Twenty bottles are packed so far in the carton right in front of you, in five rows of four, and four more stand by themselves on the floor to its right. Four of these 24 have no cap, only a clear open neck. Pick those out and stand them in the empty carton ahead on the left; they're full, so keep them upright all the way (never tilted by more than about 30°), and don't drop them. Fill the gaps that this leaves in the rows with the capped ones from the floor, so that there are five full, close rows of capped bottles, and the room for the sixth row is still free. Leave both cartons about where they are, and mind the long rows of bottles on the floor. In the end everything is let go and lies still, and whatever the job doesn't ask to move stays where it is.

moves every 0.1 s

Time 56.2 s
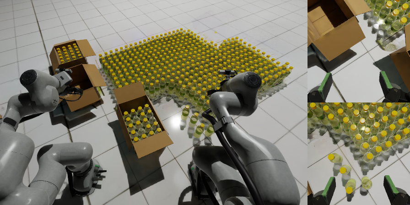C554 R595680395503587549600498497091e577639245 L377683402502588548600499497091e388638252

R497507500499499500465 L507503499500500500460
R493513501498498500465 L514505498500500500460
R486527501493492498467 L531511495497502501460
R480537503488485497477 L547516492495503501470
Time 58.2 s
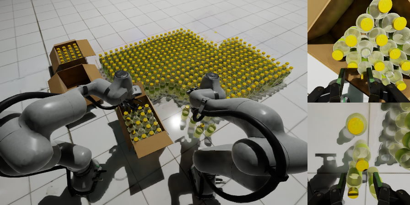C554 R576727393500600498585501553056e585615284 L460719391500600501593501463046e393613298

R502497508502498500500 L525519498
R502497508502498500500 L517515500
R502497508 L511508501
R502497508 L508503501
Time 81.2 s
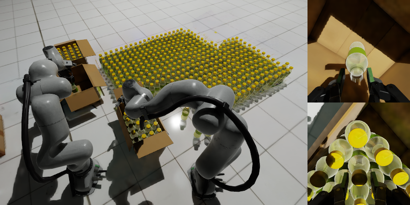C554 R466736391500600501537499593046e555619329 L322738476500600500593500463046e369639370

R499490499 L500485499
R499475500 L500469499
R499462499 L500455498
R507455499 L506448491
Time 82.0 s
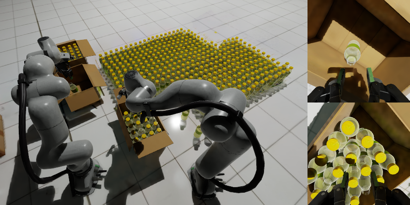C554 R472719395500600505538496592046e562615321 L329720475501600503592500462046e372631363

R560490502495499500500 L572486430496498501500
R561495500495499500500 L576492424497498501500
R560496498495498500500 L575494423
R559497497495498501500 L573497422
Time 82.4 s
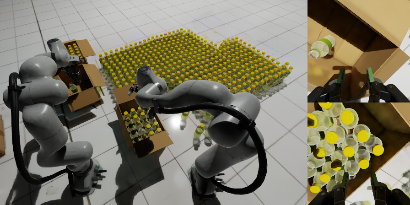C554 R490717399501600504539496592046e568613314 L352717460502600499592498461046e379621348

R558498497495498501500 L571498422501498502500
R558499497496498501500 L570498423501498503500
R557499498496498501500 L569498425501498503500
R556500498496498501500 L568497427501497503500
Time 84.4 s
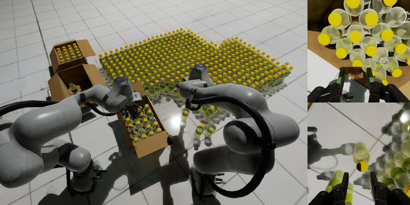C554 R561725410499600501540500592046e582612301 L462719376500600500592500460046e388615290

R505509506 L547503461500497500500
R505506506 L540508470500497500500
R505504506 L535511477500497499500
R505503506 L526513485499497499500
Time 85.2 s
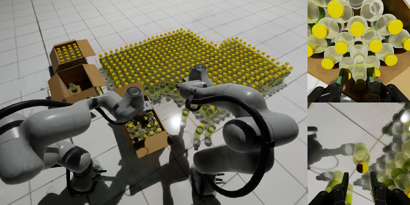C554 R561726410499600500539500592046e582612302 L475725366500600499592500460046e392614293

R505503506 L506497498501497500500
R504503505 L506496498
R503503505 L506496498
R503502505 L505497499
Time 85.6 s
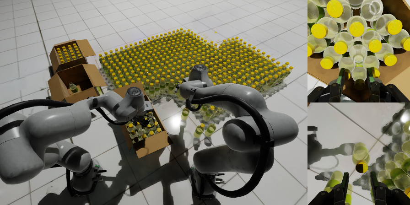C554 R562726410499600500539500592046e582612302 L476725366500600500592500461046e392614293

R503502505 L505497499
R503502505 L504497499
R503502505 L503498499
R503502505 L503498500
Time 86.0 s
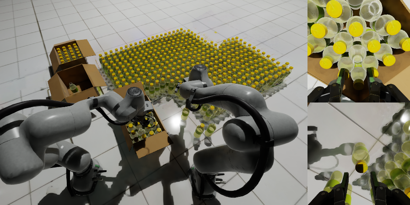C554 R562726411499600501539500592046e581612302 L476724366500600500592500462046e392614293

R502501504 L503498500
R501500504 L503498500
R499499503 L503498500
R498498503 L503498500
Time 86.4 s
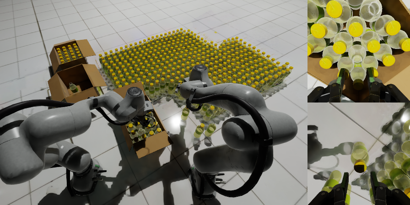C554 R563727411500600500538500593046e581612303 L476724366500600500593500462046e392614293

R498498503 L502499500
R498498503
R499498503
R499498502
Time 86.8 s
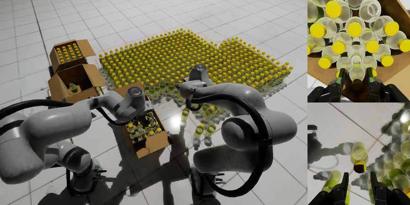C554 R563727411500600500538500593046e581612303 L477724366500600500593500463046e392614293

hold
hold
hold
hold
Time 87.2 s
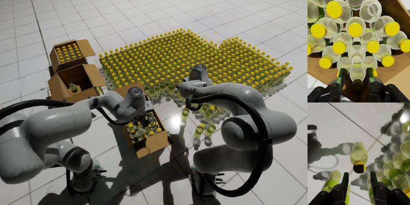C554 R563727412500600501538499593046e581612304 L477724366500600500593500463046e392614294

hold
R500505500499500500510 L500506499
R501511500499500500510 L500513499
R501518500499500500508 L500521500
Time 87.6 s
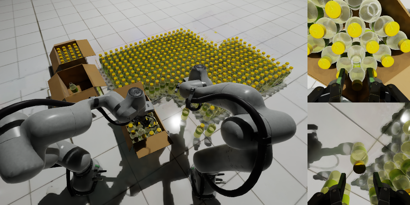C554 R563728412500600500538500593056e581612305 L477725366500600500593500463046e392614294

R501521500 L499527500
R501521500 L498526500
R500519499 L497524500
R500517498 L496519501
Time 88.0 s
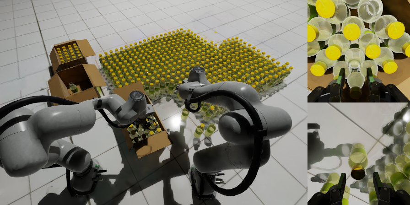C554 R563733413501600499538501593056e580612309 L478732365500600500593500462046e394613298

R500514497 L496516502
R500513496 L496514502
R500512496 L495513503
R500511496 L495513503
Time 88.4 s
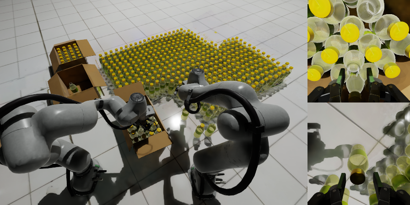C554 R563736413501600499538501593056e579612311 L478735365500600499593500462046e395613301

R500511496 L495513503
R500509496 L495510503
R500507496 L495507503
R500504496 L494505504
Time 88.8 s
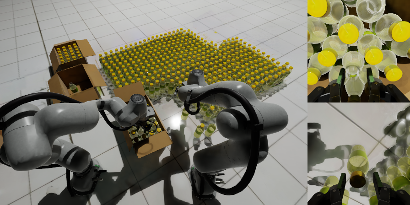C554 R563738413501600499538501593056e579612312 L478737365500600499593500462046e396613302

R500503496 L494503504
R500502496 L494502504
R500502496 L495502504
R500502496 L495501503
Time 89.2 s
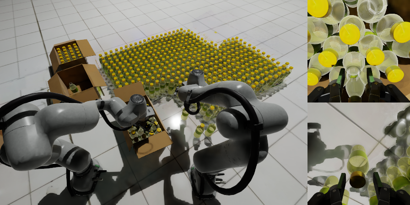C554 R563738413501600499538501593056e579612312 L478738365500600499593500462046e396613302

R500502496 L495501503
R500502496 L495501503
R500501497 L495501503
R500499498 L495501503
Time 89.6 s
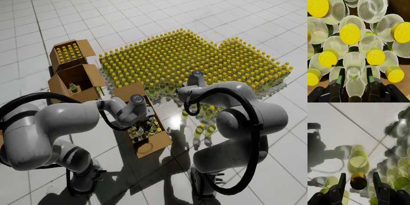C554 R563739412501600499537500593056e579612312 L478738365500600500593500463046e396613302

R500498498 L496501503
R500497499 L497500502
R500497499 L498499501
R500497499 L498499501
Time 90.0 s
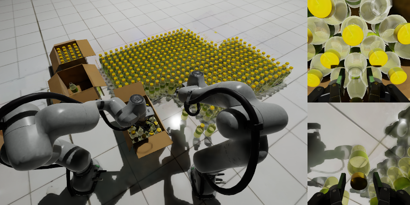C554 R563739412501600499537500593056e579612312 L477738366500600500593500463046e397613302

R500497499 L499498501
R500497499 L499498501
R500497499 L499498500
R500498498 L499498500
R500498498 L499498500
L498498501
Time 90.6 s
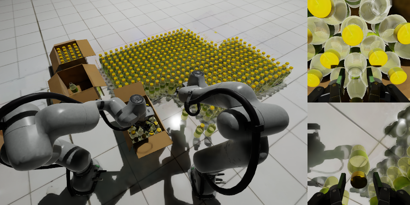C554 R563739412500600500537500593056e579612311 L477739366500600500593500463046e397613302

L498498501
L498498501
L499499500
L499499500
R499500499500500500460 L499499500500500500460
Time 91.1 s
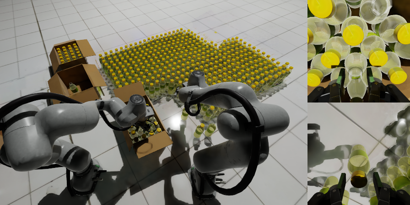C554 R563739412500600500537500593055e579612311 L477738366500600500593500463044e396613302

R499500500500500500460 L499499500500500500460
R499500500500500500460 L499499500500500500460
R499500500500500500460 L499499500500500500469
R499500500500500500465 L499499500500500500476
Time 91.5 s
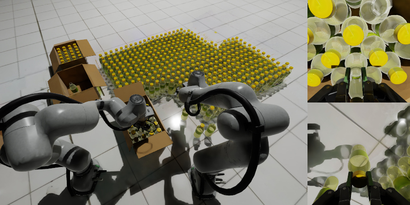C554 R563739412500600500537500593030e579612311 L477738366500600500593500463025e396613302

R499500500500500500470 L499499500500500500476
R499500500500500500470 L499499500500500500475
R499500500500500500470
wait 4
R499494500 L501492500
R499488500 L501485500
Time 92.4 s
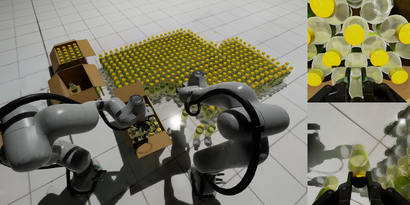C554 R563739412500600500537500593030e579612310 L477738366499600501593501463025e396613301

R499477500 L501472500
R499465500 L501459499
R499447500 L501443499
R499433501 L502433499
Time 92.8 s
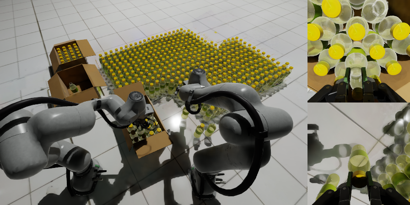C554 R563732411500600500538500593030e580612306 L476729366499600501593502464025e394614295

R499423501 L502426499
R499418501 L503424498498502498490
R499419500 L503422497498502498490
R498422500 L503420497498502498490
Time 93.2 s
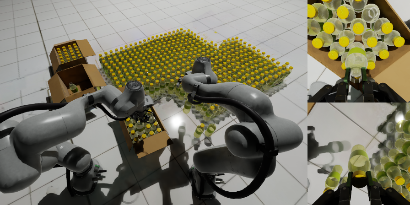C554 R564711411499600501538499593030e582612297 L476709367499600502593502464025e389616287

R498433501 L504427496497502499490
R498442501 L504435497497502499490
R498456502 L504450498497502499490
R498466502 L503463500497502500490
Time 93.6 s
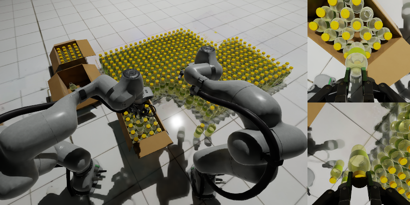C554 R564696411499600502537499593030e583613292 L477692365500600502593501464025e387617284

R498477502 L502477501497502500490
R498484502 L501486502497502501490
R498488502 L501491503498502501490
R498490502 L501493504
